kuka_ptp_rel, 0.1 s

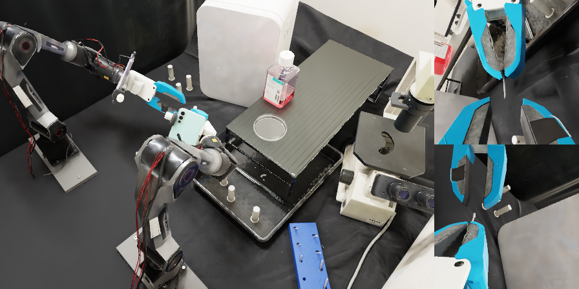R joints 7 97 -37 -75 -57 117, 350 11 126, 42 86 -31, 64 -3 77, 2. L joints 16 89 -35 96 -64 153, 345 63 132, 42 -82 -40, -59 9 -80, 30. Camera -108 -562 904, 44 44 -79, 71 -71 0

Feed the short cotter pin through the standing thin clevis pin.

R: GRIP(0.0)
L: PTP_REL {A1 -0.20, A2 1.12, A3 -0.86, A4 0.12, A5 -0.41, A6 0.27}
L: GRIP(30.6)
